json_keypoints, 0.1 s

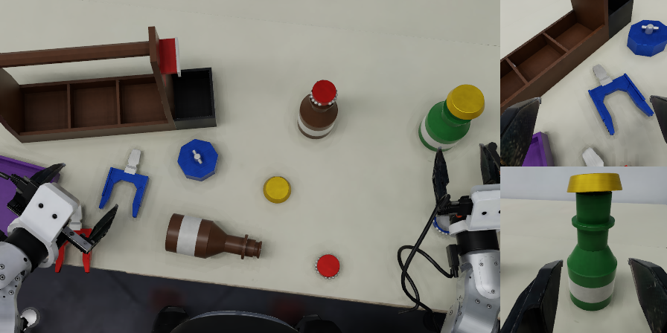R 353 -244 87, 98 19 -6, 19 -98 -1, 50. L 255 236 77, 78 -36 -51, -50 -85 -16, 82. Camera 80 3 967, 25 3 -97, 11 -99 0
{"right": {"points": [235.0, -266.5, 93.4, 346.2, -209.8, 87.1, 359.2, -278.6, 86.3]}, "left": {"points": [161.4, 279.4, 138.3, 229.7, 192.2, 69.2, 280.8, 279.4, 85.7]}}

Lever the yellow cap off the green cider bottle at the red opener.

{"right": {"points": [266.0, -261.4, 91.5, 377.4, -205.7, 84.2, 390.0, -273.2, 83.3]}, "left": {"points": [161.4, 279.4, 138.3, 229.7, 192.2, 69.3, 280.9, 279.4, 85.8]}}
